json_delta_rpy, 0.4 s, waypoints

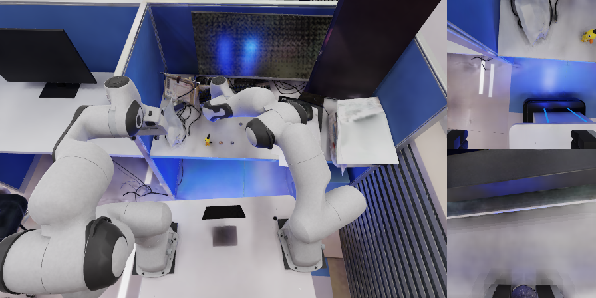R 648 21 11, 0 0 -100, -1 -100 0, 17. L 319 314 327, -5 0 -100, 0 -100 0, 78. Camera -186 16 1115, 49 -1 -87, -3 -100 -1

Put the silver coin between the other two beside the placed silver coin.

{"right": {"position": {"x": -2.2, "y": 1.5, "z": 10.0}, "rotation": {"roll": 0.0, "pitch": 0.0, "yaw": 0.5}, "grip": 0.18}}
